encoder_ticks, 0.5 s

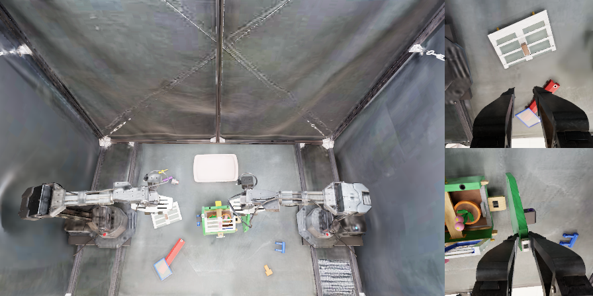R joints -4 2 13 0 79 84, 26 -128 151, 0 -8 -100, 2 -100 8, 9. L joints 8 -23 36 0 77 -83, 25 246 166, 0 0 -100, 0 -100 0, 21. Camera -208 8 1243, 44 -2 -90, 0 -100 3
2000,2066,2199,2043,2941,3005,9,2143,1785,2459,2051,2919,1102,21

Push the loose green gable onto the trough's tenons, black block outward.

2005,2082,2180,2044,2938,3016,0,2143,1785,2459,2051,2919,1102,21
